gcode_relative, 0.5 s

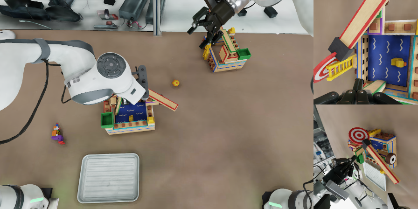R 581 -144 340, -50 68 -54, -6 -64 -76, 87. L 427 134 190, 32 6 -95, -94 -14 -32, 0. Camera 11 -1 904, 45 0 -89, 2 -100 1

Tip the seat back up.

T1 G91 G1 X0.0 Y0.0 Z0.0 A0.0 B0.0 C0.0 S87.4
T2 G91 G1 X-0.1 Y0.1 Z-0.5 A0.1 B0.1 C0.1 S0.0
